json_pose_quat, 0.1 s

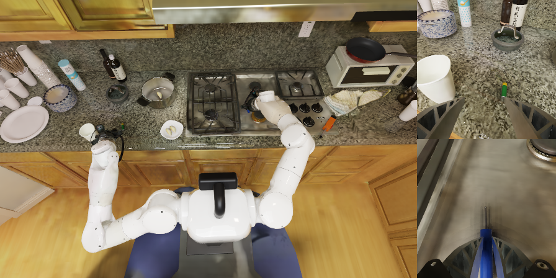R 688 -214 -4, 54 18 -82, 22 -97 -7, 12. L 427 552 142, 74 35 -57, 43 -90 0, 47. Camera -160 18 1092, 49 1 -87, 0 -100 -2
{"right": {"position": [0.688, -0.214, -0.004], "rotation": [0.065, -0.949, -0.096, -0.291], "gripper": 0.012}, "left": {"position": [0.427, 0.552, 0.142], "rotation": [0.102, -0.864, -0.197, -0.452], "gripper": 0.047}}

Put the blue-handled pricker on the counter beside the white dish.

{"right": {"position": [0.687, -0.204, 0.035], "rotation": [0.066, -0.948, -0.094, -0.297], "gripper": 0.000}, "left": {"gripper": 0.046}}
